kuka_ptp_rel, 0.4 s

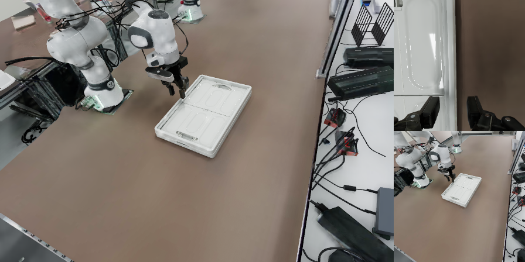R joints -15 -7 26 -158 6 152 101, 386 69 84, 0 0 -100, -100 8 0, 38. Camera 880 -605 744, -35 56 -75, 90 41 -12

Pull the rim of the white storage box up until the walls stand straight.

PTP_REL {A1 -0.49, A2 2.38, A3 0.46, A4 0.09, A5 -1.99, A6 2.12, A7 1.78}
GRIP(39.3)
